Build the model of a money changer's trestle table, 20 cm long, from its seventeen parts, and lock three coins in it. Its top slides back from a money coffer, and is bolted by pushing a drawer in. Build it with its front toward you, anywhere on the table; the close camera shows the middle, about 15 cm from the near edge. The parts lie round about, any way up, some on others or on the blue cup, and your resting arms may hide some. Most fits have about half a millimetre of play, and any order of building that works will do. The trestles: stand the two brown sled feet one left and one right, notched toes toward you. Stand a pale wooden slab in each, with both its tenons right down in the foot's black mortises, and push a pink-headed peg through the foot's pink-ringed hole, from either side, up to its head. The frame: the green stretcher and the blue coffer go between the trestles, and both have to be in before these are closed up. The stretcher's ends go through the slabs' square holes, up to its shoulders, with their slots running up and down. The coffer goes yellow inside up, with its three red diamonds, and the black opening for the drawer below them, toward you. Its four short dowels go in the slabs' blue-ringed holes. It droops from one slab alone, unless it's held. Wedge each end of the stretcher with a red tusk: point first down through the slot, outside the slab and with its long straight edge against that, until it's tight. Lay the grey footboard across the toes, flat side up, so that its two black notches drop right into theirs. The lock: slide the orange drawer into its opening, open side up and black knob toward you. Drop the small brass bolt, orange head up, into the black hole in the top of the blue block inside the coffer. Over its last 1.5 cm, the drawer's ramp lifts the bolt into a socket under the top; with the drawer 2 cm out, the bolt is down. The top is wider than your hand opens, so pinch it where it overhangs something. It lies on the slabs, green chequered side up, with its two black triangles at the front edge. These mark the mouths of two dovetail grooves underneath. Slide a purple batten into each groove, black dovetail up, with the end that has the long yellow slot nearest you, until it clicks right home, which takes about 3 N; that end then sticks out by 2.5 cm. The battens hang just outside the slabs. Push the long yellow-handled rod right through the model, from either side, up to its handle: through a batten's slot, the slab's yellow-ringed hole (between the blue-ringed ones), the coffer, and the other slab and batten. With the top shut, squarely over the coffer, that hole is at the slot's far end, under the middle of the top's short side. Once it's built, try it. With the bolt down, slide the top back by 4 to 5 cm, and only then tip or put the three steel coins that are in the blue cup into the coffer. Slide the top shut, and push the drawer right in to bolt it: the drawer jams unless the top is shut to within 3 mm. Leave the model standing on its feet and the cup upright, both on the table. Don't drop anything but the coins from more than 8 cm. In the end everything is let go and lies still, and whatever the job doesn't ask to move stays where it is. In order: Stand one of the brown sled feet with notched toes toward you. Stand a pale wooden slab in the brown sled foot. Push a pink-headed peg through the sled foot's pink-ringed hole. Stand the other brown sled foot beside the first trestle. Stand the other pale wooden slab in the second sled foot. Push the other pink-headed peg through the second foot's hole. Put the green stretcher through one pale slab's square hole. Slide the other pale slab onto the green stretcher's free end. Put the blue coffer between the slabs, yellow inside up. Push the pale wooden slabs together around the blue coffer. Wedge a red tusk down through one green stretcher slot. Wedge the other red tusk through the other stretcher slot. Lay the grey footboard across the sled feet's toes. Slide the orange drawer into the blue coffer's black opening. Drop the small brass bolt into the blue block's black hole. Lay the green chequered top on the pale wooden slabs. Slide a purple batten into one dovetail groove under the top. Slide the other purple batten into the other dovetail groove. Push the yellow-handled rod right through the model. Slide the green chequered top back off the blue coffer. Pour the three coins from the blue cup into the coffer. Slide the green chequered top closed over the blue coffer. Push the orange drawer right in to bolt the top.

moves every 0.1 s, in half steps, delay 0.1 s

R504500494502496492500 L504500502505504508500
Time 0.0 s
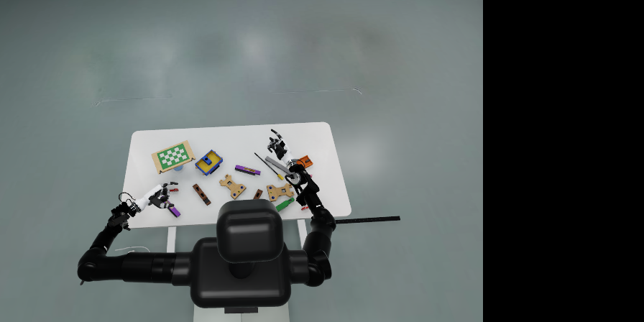C562 R542764428454428552507556583094e589758320 L434773354599487496506517598095e385727277

R507500490507492482500 L506500502509508515500
R513498487512490475494 L510496507515514523491
R517496485512488469494 L513494509518516527491
R519496483512486467495 L513490513520516529492e500502502
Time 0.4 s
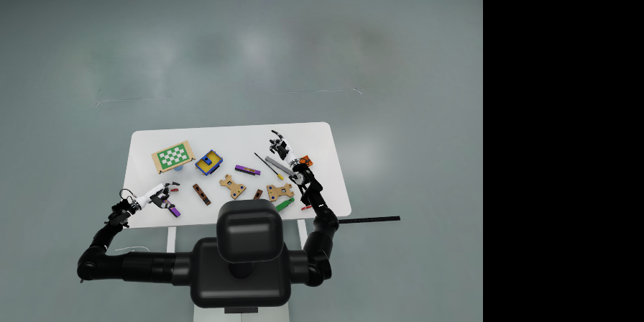C562 R543765425438435544509549587090e592756320 L436773354599503486513510599088e385726278

R519494483514486467500 L513494511520518529495e500504500
R519496483514486467495 L516504503516516527493
R519496483514486467500 L518498507518516527495
R519494483514486467500 L515492509520518529493
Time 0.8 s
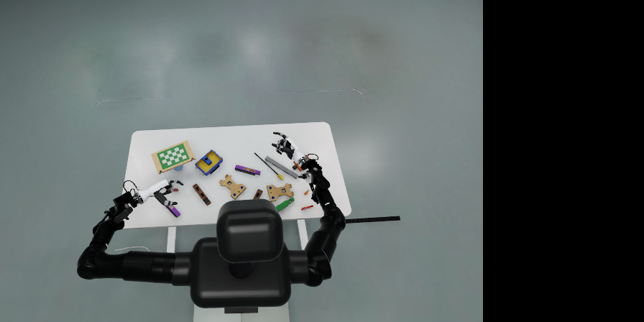C562 R546765420420448530509538592084e597750320 L438774355593527476524500597078e385725279

R519494483514486467500 L513492509520518529495
R519494485514488467494 L513490511520516529493
R519494485514488467494 L515492511520516529495
R517492481514486469493 L515492509520518529493e502500508
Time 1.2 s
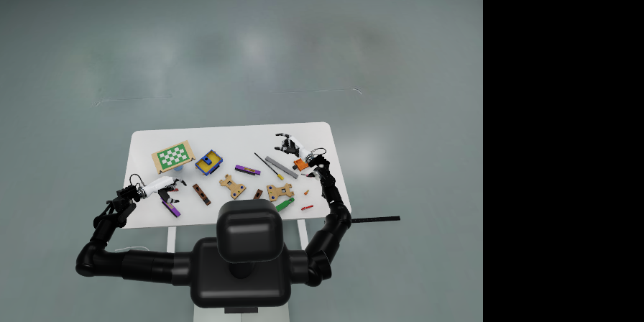C562 R549765417407468517508527596079e601744320 L441774356582550471537495593068e385723280

R515492481514484469500 L515492509520518529495
R515494483514484467495 L518498505518518529493
R517492485514486467500 L518496507518518529495
R517492483514486467500 L518494507518518529494
